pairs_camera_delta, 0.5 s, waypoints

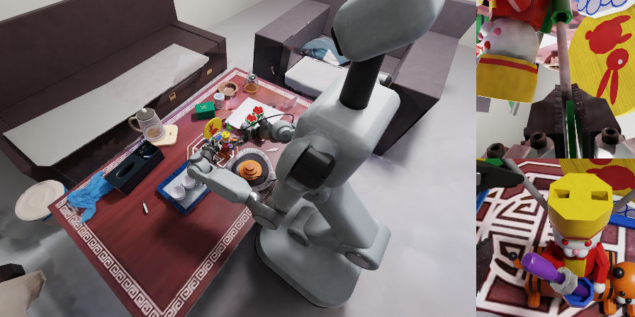R -27 -119 1128, -74 3 67, 43 -75 51, 97. L -122 -100 1137, 16 -51 85, -97 6 22, 6. Camera 1035, 0 -56 -83

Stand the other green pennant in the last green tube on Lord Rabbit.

R: position x=+0 y=+0 z=+0 rotation rx=+0.1 ry=+0.0 rz=+0.0 grip=+1 | L: position x=+0 y=+1 z=+8 rotation rx=+0.3 ry=-0.5 rz=+0.3 grip=-6
